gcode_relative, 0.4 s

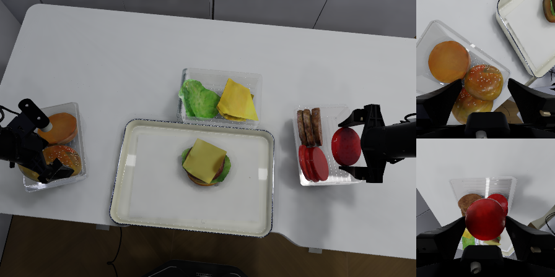R 384 -259 139, 20 29 -94, -97 -9 -23, 82. L 309 367 72, 9 -28 -96, -59 -79 17, 98. Camera 156 11 759, 33 3 -95, 11 -99 1

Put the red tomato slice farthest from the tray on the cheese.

T1 G91 G1 X1.3 Y-0.1 Z0.6 A0.0 B0.0 C0.0 S78.1
T2 G91 G1 X-0.2 Y0.3 Z-0.1 A0.0 B0.0 C0.0 S98.7
